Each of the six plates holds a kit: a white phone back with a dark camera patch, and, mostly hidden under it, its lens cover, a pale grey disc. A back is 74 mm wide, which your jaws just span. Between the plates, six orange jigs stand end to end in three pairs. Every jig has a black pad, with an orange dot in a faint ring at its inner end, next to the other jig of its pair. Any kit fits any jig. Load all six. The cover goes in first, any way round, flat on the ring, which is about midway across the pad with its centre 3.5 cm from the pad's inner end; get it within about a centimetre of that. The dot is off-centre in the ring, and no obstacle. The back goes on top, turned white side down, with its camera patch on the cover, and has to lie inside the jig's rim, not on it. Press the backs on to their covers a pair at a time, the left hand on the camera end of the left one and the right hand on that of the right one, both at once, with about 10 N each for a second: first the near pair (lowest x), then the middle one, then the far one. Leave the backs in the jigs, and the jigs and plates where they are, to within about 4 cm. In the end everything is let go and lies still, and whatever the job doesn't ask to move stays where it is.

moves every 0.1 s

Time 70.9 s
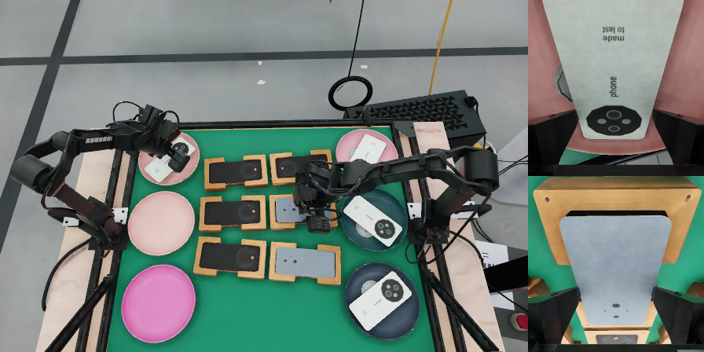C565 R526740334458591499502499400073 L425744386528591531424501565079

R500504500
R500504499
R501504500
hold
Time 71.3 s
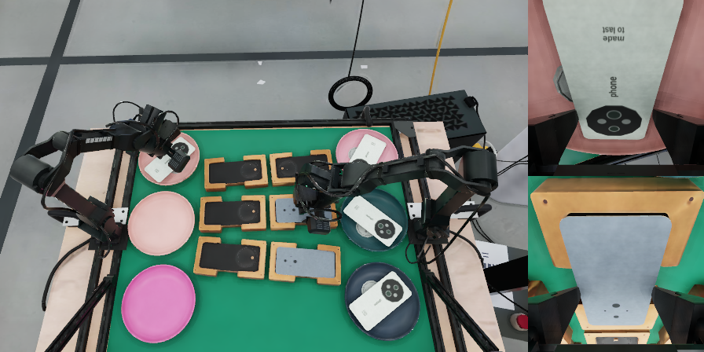C565 R526741334458591499502499400073 L425744386528591531424501565079

R500500500
R500500500
R501500500
hold
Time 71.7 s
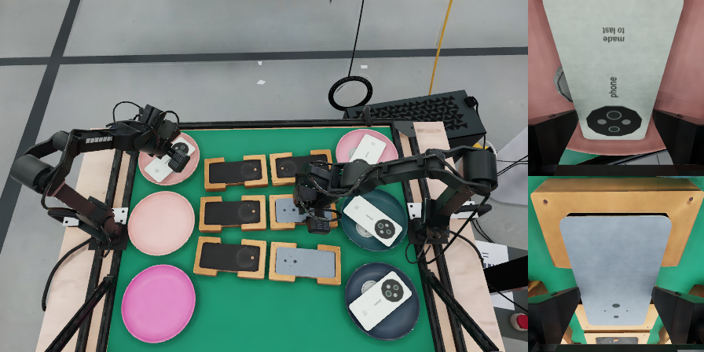C565 R526741334458591499502499400073 L425744386528591531424501565079

hold
R500499499
R500498498500500501490
R500499499
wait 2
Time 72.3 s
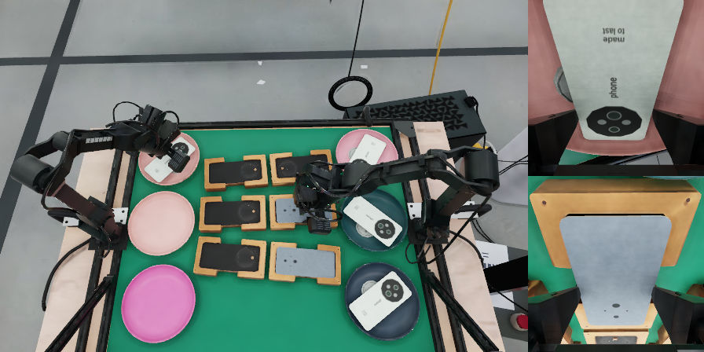C565 R526741334458591499502499400073 L425744386528591531424501565079

hold
hold
R500500500500500500514 L501499501500500500460
R500500500500500500508 L500500500500500500460
R500500500500500500506 L500500500500500500460
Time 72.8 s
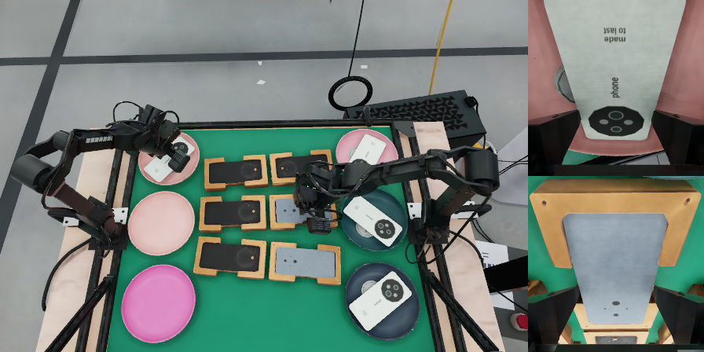C565 R526741334458591499502499400078 L425744386527591530424501565073

L500500500500500500460
L500500500500500500460
hold
R500492500 L500484500
R500483500 L500469500
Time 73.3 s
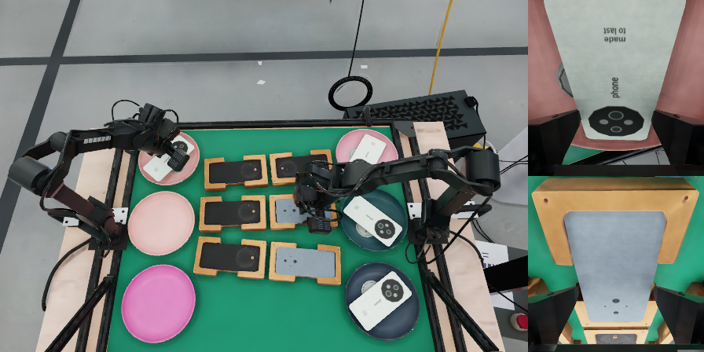C565 R526739334458591499502499400079 L425741386527591530424501565073

R495477498500500507500 L511464492503503493490
R491476497500500514500 L521469483506506487490
R489475497501500517500 L527470475507508484490
R488473496501500517500 L528468474507507483490
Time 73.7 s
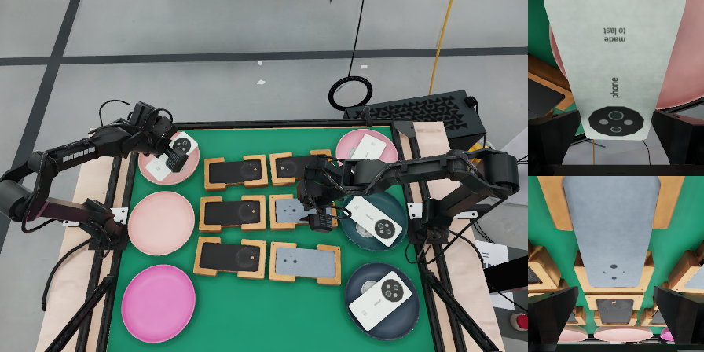C565 R523729333442582499502500400079 L433728379544583534430508571073

R488472495500500517500 L529467473507507483490
R488471496500500518500 L529467473507507484490
R488472496500500518500 L528467473507507484490
R488472496500500517500 L528467474506507484490
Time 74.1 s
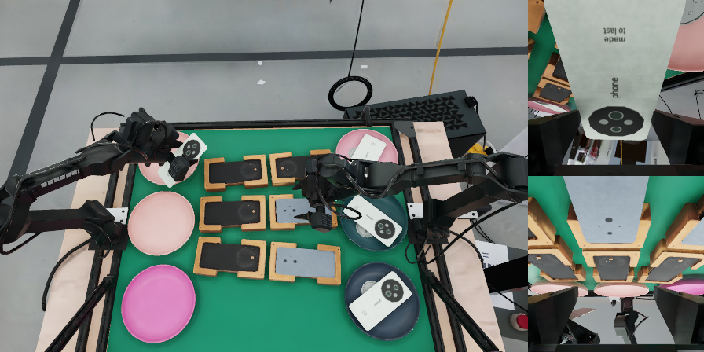C565 R517718331424565499501500400079 L445714369565567537440514579073

R489471496500501517500 L529466474507507483490
R489472496500501517500 L529467473507507484490
R489472496500500517500 L529467473507507484490
R489471496500500517500 L528466474507507484490
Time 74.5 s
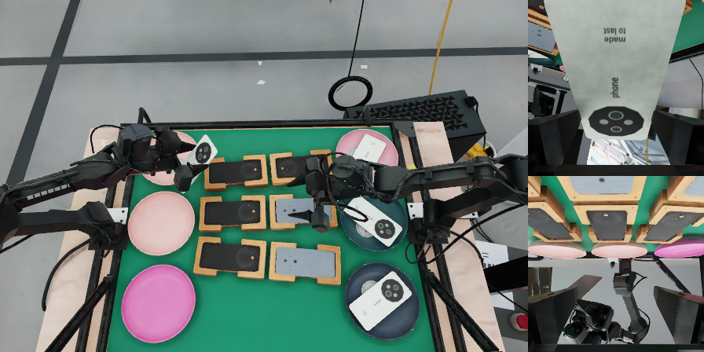C565 R513706330411546499501500400079 L458701359581546535452518586073

R489471496500500517500 L528466474507507483490
R489471496500500518500 L528467473507507483490
R489472496500500517500 L528467473507507484490
R489471496500501517500 L528466473506507484490
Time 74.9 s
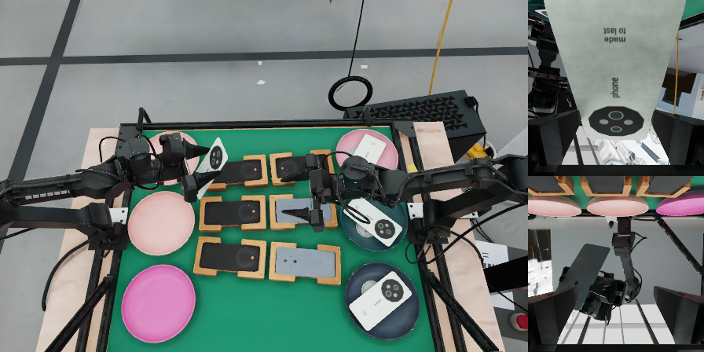C565 R508695328403523499501500400079 L469688348593523530466518592073

R489472496500501517500 L528466474506508484490
R489472496500500517500 L528465473507508483490
R489472496501500517500 L528466474507507484490
R489471496501500517500 L528467473507506484490
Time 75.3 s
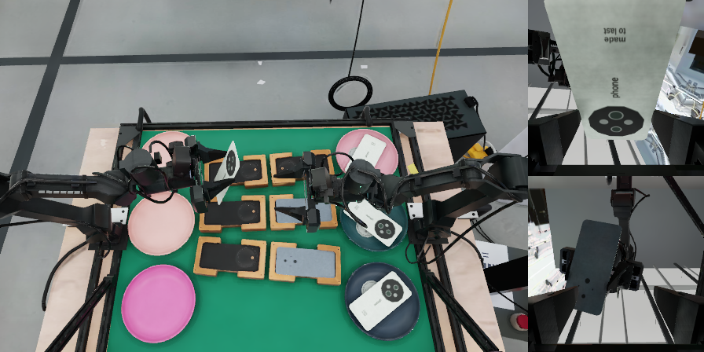C565 R503684326400499499501500400079 L481674338598499521480515597073

R490472496500501518500 L526467475507507484490
R490473496500500518500 L525468475507507483490
R491476498500501517500 L522471479507507483490
R492478498500500517500 L520474479507507483490
